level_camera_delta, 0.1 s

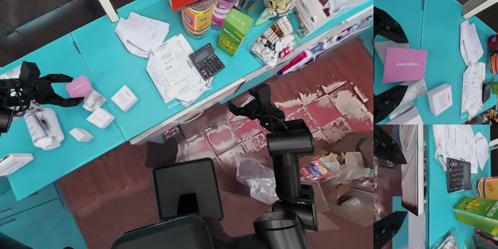R 228 779 242, -35 71 61, 87 0 49, 103. L -466 717 253, 51 79 33, 55 -1 -83, 97. Camera 769, -1 99 14, 100 1 0

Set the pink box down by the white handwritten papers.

R500500500500500500500 L502500500500500500499
